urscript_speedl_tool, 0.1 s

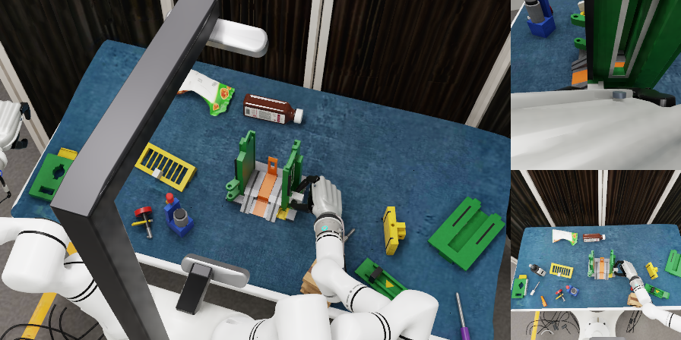R 96 1422 742, -80 50 34, 37 -3 93, 18, tips -14 81 137, -25 116 136, -27 81 80, -45 84 77, -63 89 72. L -507 1231 810, 24 89 40, 9 -43 90, 43, tips 12 73 141, 25 131 141, 30 85 81, 49 88 78, 67 93 74. Camera 1502, 0 87 50, 100 0 0

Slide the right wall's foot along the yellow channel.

speedl(in_tool([0.000, 0.000, 0.000, 0.00, 0.00, 0.00]), a=5) # right
rq_move(189) # right
set_thumb([0.000, 0.000, 0.000]) # right
set_index([0.000, 0.000, 0.000]) # right
set_middle([0.000, 0.000, 0.000]) # right
set_ring([0.000, 0.000, 0.000]) # right
set_little([0.000, 0.000, 0.000]) # right
speedl(in_tool([0.000, 0.000, 0.000, 0.00, 0.00, 0.00]), a=5) # left
rq_move(138) # left
set_thumb([0.000, 0.000, 0.000]) # left
set_index([0.000, 0.000, 0.000]) # left
set_middle([0.000, 0.000, 0.000]) # left
set_ring([0.000, 0.000, 0.000]) # left
set_little([0.000, 0.000, 0.000]) # left
